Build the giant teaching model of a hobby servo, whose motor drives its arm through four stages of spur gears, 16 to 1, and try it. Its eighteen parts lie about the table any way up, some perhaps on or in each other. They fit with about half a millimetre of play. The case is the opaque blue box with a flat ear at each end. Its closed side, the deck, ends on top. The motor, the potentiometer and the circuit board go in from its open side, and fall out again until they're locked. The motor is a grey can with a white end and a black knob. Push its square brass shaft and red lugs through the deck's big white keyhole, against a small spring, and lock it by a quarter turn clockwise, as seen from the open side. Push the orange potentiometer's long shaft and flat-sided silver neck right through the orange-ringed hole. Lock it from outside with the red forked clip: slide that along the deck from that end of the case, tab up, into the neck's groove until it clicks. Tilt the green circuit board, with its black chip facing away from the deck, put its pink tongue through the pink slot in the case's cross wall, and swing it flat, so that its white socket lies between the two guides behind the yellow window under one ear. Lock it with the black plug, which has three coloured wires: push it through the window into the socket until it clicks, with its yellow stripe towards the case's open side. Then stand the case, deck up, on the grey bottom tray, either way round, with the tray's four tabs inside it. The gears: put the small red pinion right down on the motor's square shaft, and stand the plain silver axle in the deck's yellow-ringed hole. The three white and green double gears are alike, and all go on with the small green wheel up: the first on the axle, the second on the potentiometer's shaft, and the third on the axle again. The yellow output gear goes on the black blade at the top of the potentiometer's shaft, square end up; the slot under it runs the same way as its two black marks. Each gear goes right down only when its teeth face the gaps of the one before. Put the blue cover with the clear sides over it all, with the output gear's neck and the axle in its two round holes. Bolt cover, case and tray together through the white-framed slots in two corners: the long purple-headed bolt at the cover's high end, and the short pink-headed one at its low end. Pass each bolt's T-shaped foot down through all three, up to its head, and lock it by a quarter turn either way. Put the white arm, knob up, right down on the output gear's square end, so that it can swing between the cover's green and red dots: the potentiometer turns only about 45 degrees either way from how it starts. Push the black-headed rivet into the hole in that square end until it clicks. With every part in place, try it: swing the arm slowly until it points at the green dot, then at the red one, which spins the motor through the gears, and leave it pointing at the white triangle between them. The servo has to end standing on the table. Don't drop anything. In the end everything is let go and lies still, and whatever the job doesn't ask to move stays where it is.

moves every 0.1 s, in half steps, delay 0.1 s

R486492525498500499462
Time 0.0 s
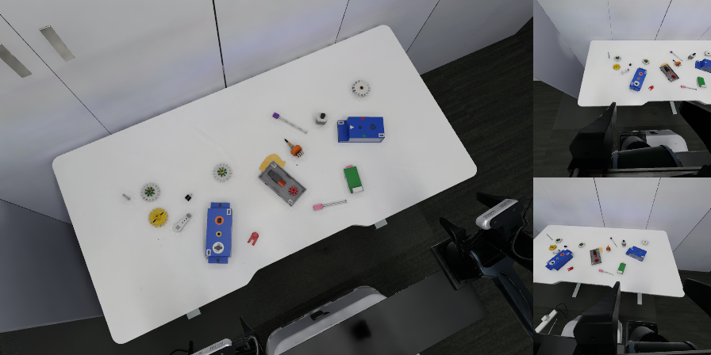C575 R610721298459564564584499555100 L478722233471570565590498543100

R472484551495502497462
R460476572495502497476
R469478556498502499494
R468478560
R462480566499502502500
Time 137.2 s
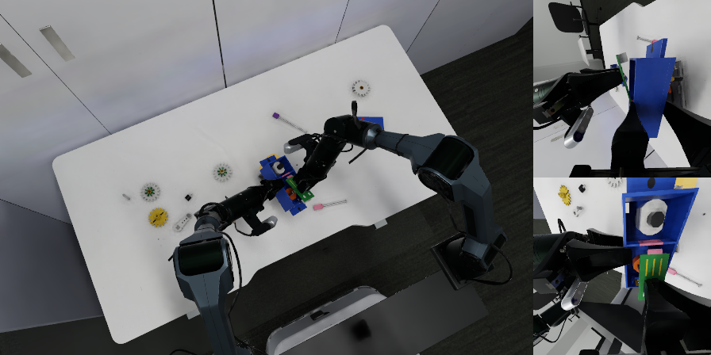C575 R528767318470586459572548549015 L512772323572548550454587482046

R497496496
R499496497
R499496497
R499498497
hold
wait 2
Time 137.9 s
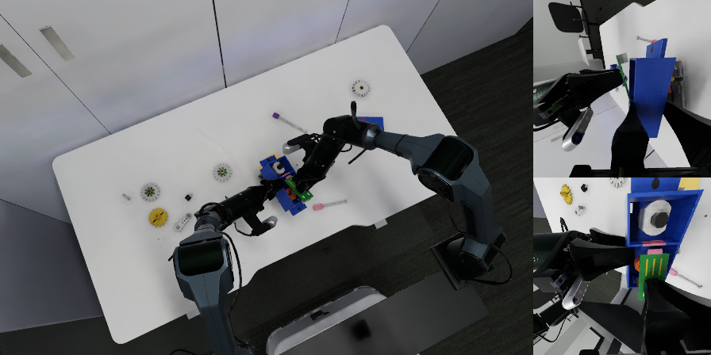C575 R528767318470586459571549550015 L512772323572548550454587482046

hold
R496500498
R491502500499498497490
R493504501
R497504501
R504504502
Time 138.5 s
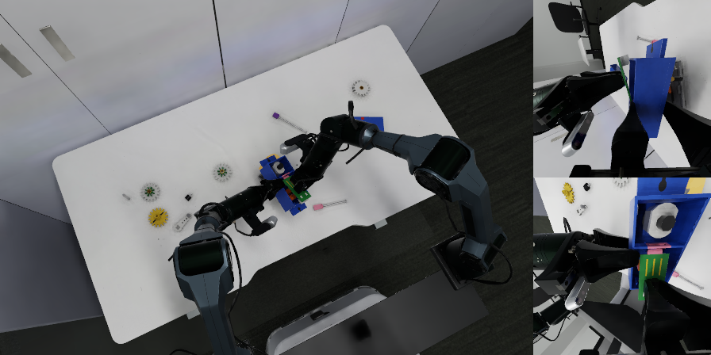C575 R526767318470586458570549551015 L512772323572548550454587482046

R504502502
R504502502
R504502502
R504502502
hold
hold
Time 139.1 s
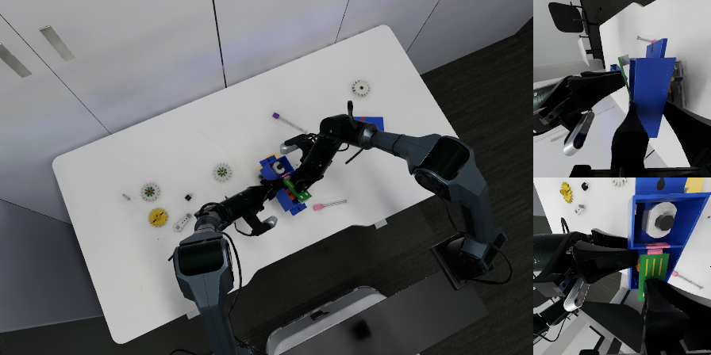C575 R526767318471586459571548551015 L512772323572548550454587482046

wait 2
R499500502
R496500505
R496500509
R497500512500502500490
R495502511
R493502510
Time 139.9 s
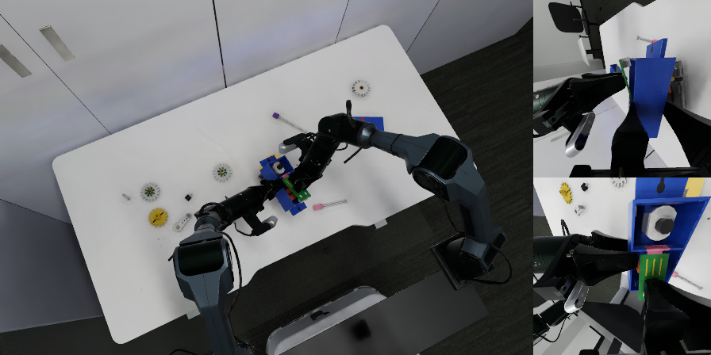C575 R526768319471586458571548551015 L512772323572548550454587482046

R496500509
R497498507
R497498507
R497498507
R498498508
R497498507
R497498505
R497498505
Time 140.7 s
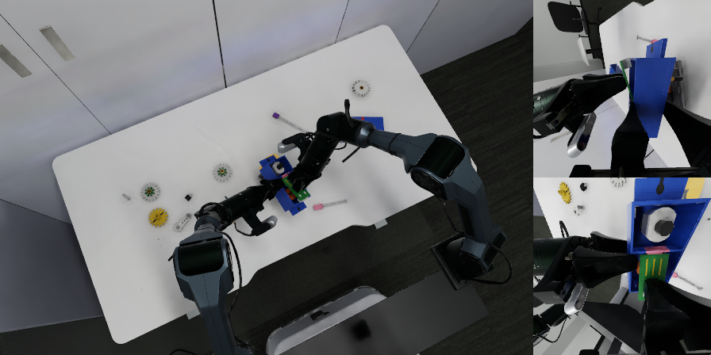C575 R525768319472586458572548551015 L512772323571549551454587481046

hold
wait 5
R498500504
R495498506
R495498506
R497500505
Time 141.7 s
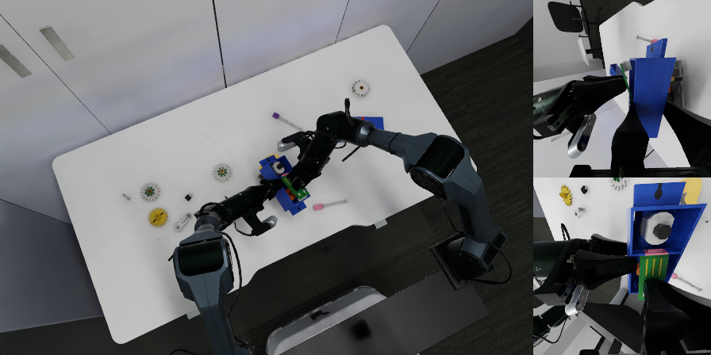C575 R525768320471586458572548551015 L511772323571549551454587481046

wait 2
R497500501502500501490
R494500499505500504490
R494502499508502506490
R495504497512504508490
R494506495513508510490
R494506495515508511490
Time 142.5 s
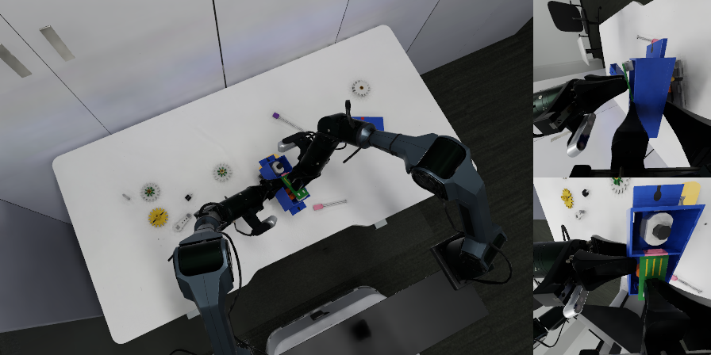C575 R525769320468587462571548551015 L511772323571549551454587481046

R494506495515508511490
R494506495513508510490
R495506496513508510490
R495506496513508510490
R495508496515508511490
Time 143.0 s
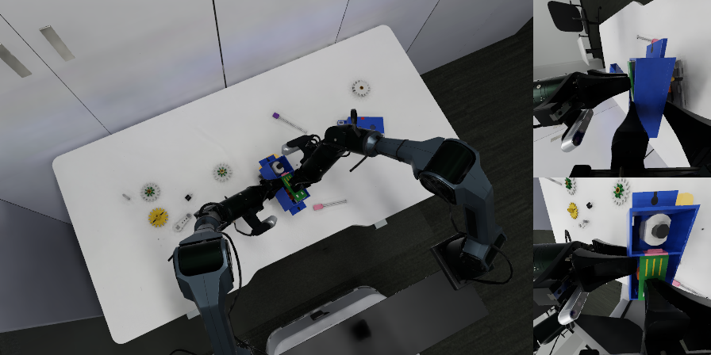C575 R524770319461587472571549551015 L511772323571549551454587481046

R496508494515510511490
R496508494515510509490
R495508496514510509490
R497506496508506506490
R499502497505502503490
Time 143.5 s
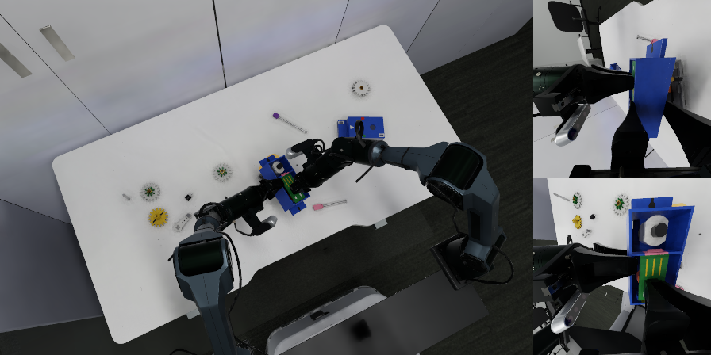C575 R523771319454587481571549550015 L511772323571549551454587482046

hold
hold
hold
hold
hold
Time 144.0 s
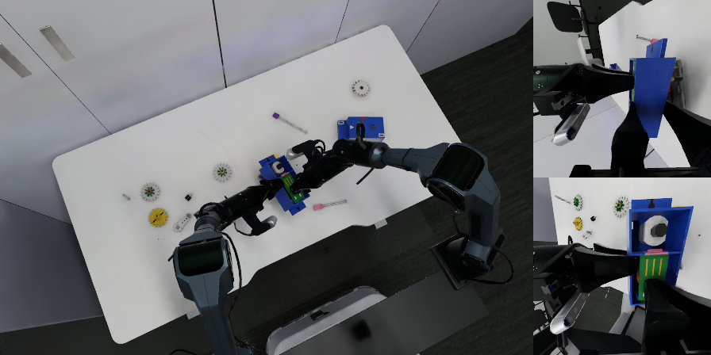C575 R523771319453587483571548551015 L511772323571549551453587482046

hold
hold
hold
R499502497500500500514
R499502497500500500512
R501502498500500500509
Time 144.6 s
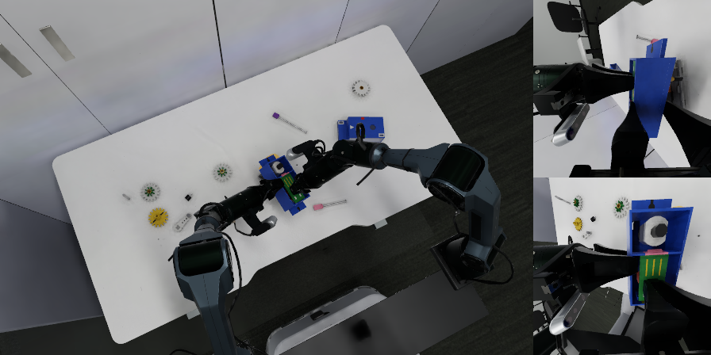C575 R523771319453587484571548551025 L512772323572548550454587481046

R502502496
R502502496
R502502496
R502502496
R502502496
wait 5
R513484506
R523466513
R530450512
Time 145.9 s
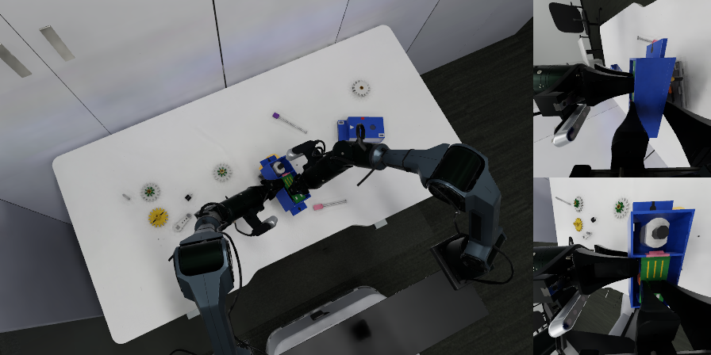C575 R524770319453587484571548551026 L512772322572548550454587482046

R533442515
R524460511
R515478505
R508492502
R506494501
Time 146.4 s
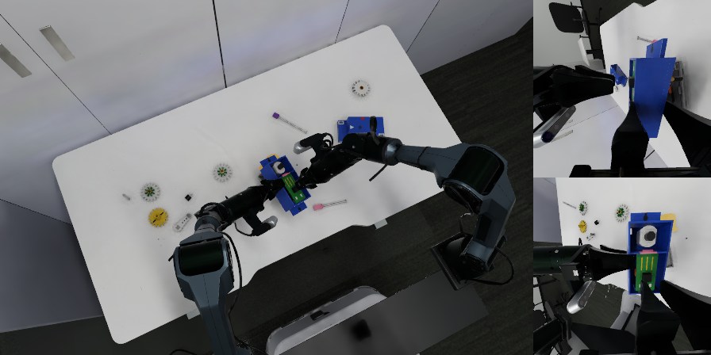C575 R527764321453587484571548551026 L512772322572548550454587482046

R505494503
R505494503
R504494502
R504496502
hold
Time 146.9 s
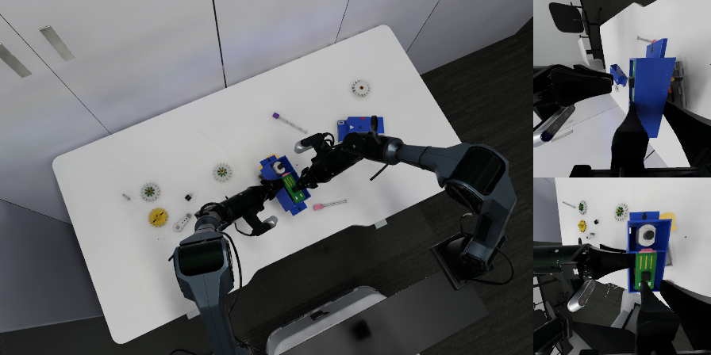C575 R528763321453587483571548551026 L512772322572548550454587482046

hold
hold
hold
R500500500500500500526
R500500500500500500526
R500500500500500500514
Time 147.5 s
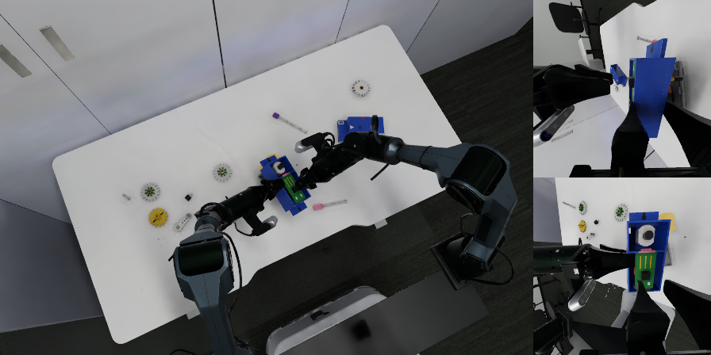C575 R528763321453587483571548551043 L512772322572548550454587482046

hold
hold
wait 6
L492498512493488497490
L485496522487478494490
L477500531481466489490
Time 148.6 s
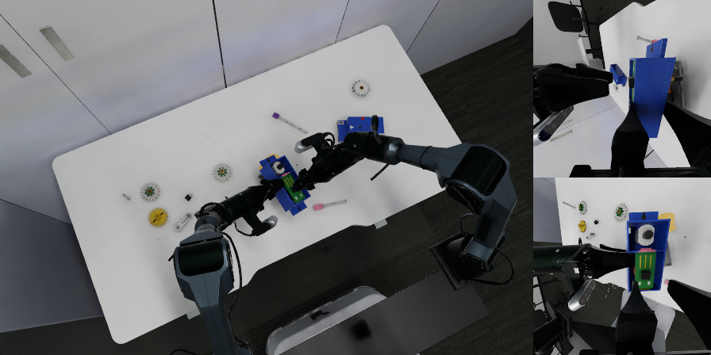C575 R528763321453587483571548551051 L511772323570549552455587478046

L472500536478460485490
L471504537477458483490
L472508536477458483490
L472514536478458481490
L472518536478460481490
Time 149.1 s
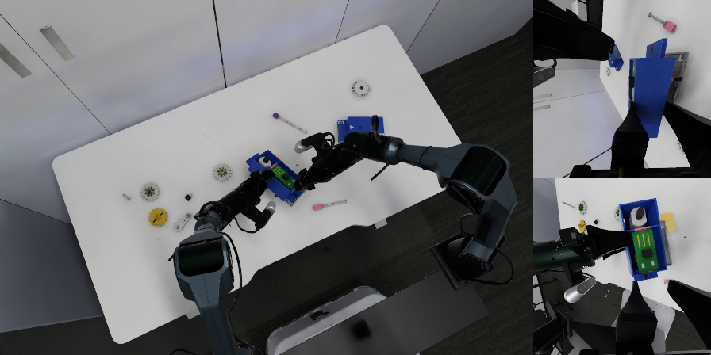C575 R528763321453587483571548551051 L505774329560552561470585456046

L474520536478460481490
L475520535478460481490
L475514535481460480490
L474510536482458478490
L476504537484458477490
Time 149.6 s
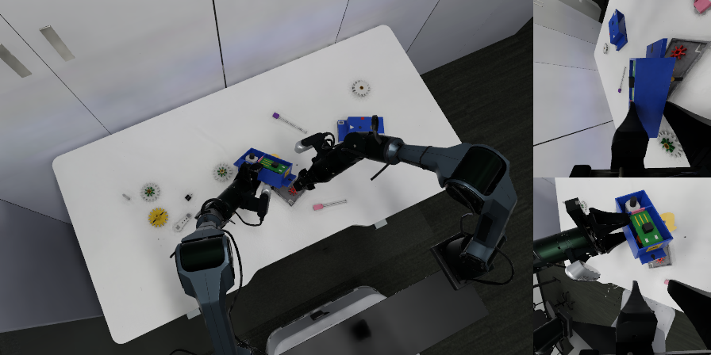C575 R528763321453587483571548551051 L498778334547556568494579439046

L478498538485458475490
L479488541488458474490
L479480541490458475490
L478468543492458474490
L480456543495460473490
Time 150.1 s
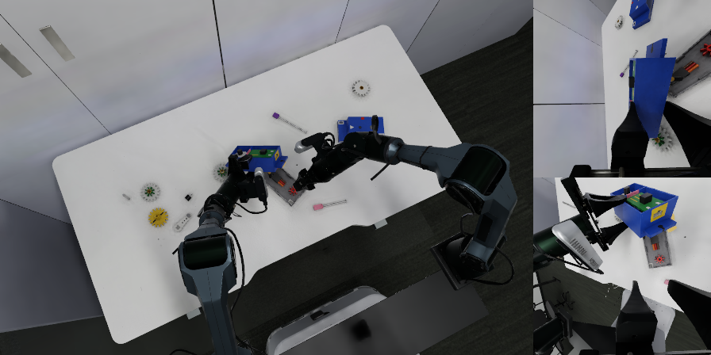C575 R528763321453587483571548551051 L492779341533558574527569433046

L482440549500460471490
L483428551503460470490
L484418552506460468490
L484414552508462468490
L484410552509462467490
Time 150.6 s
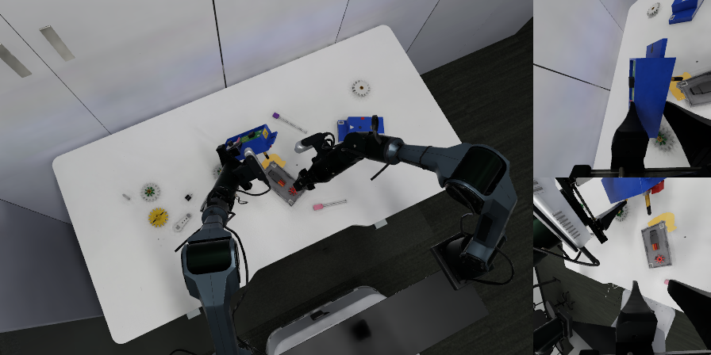C575 R528763321453587483571548551051 L487769349521555581557561444046

L485406550510464465490
R490524502504494491500 L485406550511464463490
R482548505509486480500 L486406549513466462490
R475568510513482473500 L486410549513468462490
R473578510516480470500 L486414549513468462490
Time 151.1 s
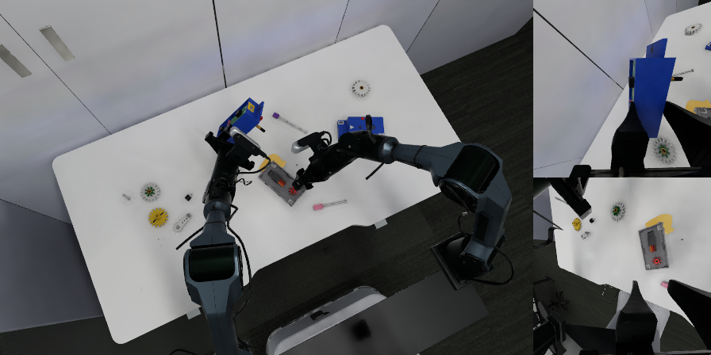C575 R526768323461591485572540556051 L482756358510548587581547464046

R473578516521482470500 L486422549512470461490
R473578520523484471500 L485428546512470459490
R480552515516490481500 L493444534511480472490
R480546515516490485500 L501460521508490484490
R480544515518490486500 L507472512505498494490
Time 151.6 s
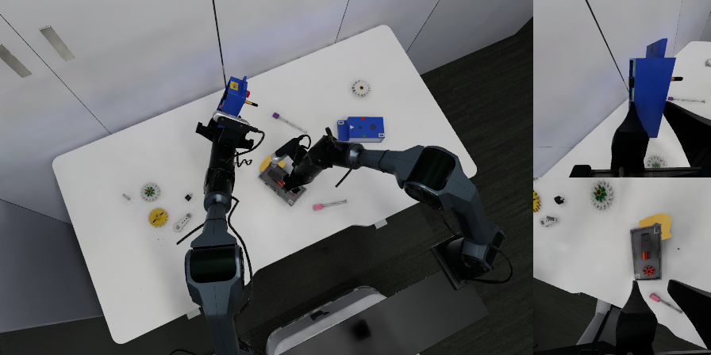C575 R523781326478597493571521567051 L478748364503544590593531482046

R476544518518490486500 L511476510506500496490
R482532509513494491500 L510474511508502497490
R486526507511496492500 L512472512507502499490
R483524508511496494500 L511474510507502499490
R481524507511496496500 L508480506
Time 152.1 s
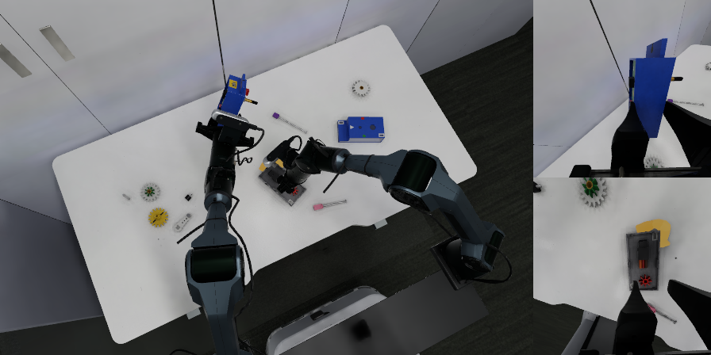C575 R521787329486599502569508572051 L479747365503543590594529483046

R482522505509496495500 L503488504
R483520503508496497500 L501490503
R482518505508496497500 L499490502
R485518504508496497500 L499492502
R486516502508496497500 L499496502
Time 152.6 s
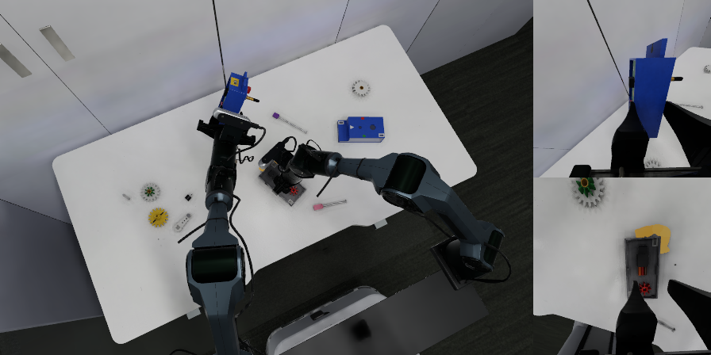C575 R519791331489599507567502574051 L480745365503542591594529483046

R489512499
R491508496
R491506496
R489504495
R491506496
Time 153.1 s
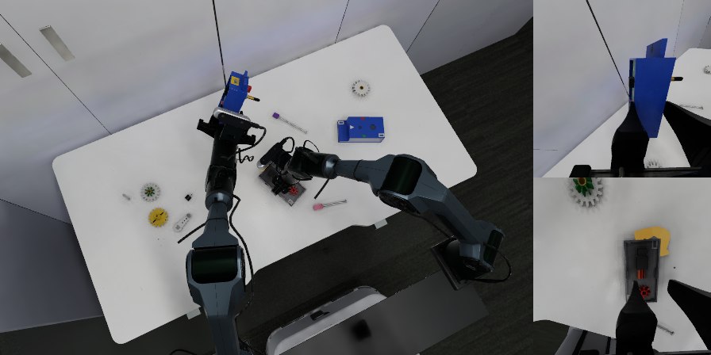C575 R518792332490599509567500575051 L480745365504541591594530483046

R494504495
R497502496
hold
hold
hold
R498516499500500500479
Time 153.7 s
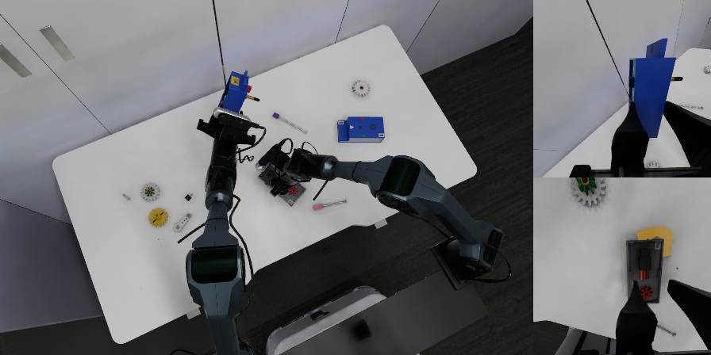C575 R518792331490599509566500575051 L480745366504541591594530483046

R498528499500500500479
R501528498498500499488
R498526499
R492520503
R489518504
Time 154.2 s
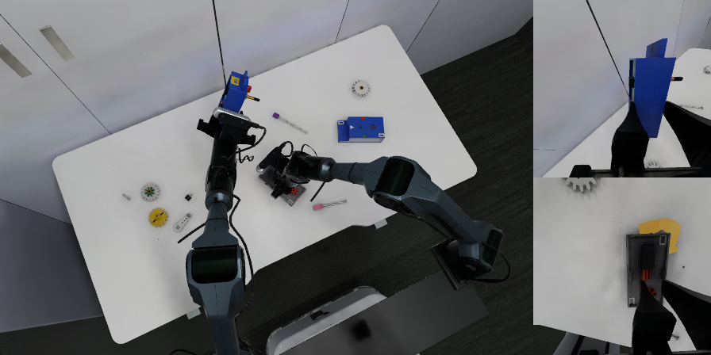C575 R519798330492599508566499575030 L480745366504541591594530483046

R491514505
R492514503
R491514505
R491514505
R491516505
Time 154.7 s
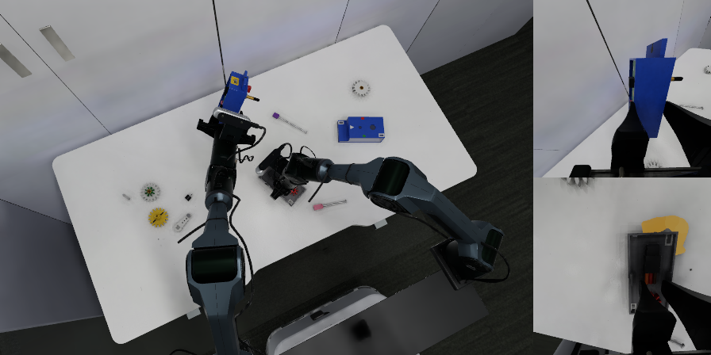C575 R519801330492599508566499575030 L480745366503541591594530483046

R493510506
R493504506
R493500506
R493498506
R493498506
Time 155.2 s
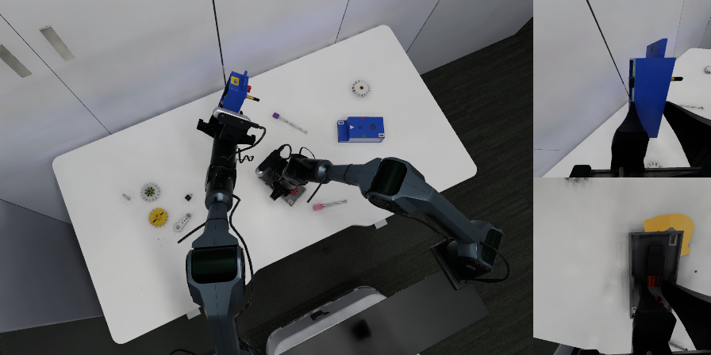C575 R518802330492599508566499575030 L480745366503541591594530483046

R496498505
hold
hold
hold
hold
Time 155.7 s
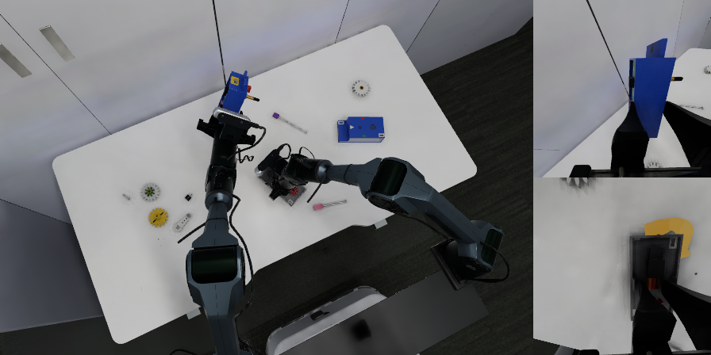C575 R518802331491599509566500575030 L480745366503541591594530483046

R501500498500500500476
R501500498500500500476
R501500498500500500488
R501500498500500500490
R503500499500500500490
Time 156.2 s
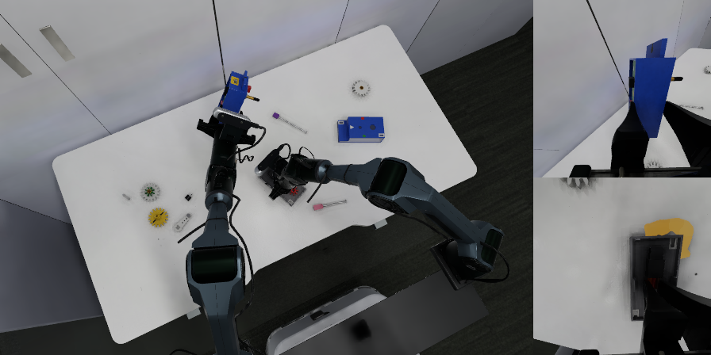C575 R517802331490599509566500575017 L480745366503541591594530483046

R503500499500500500490
hold
hold
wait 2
R502476501
R502452501
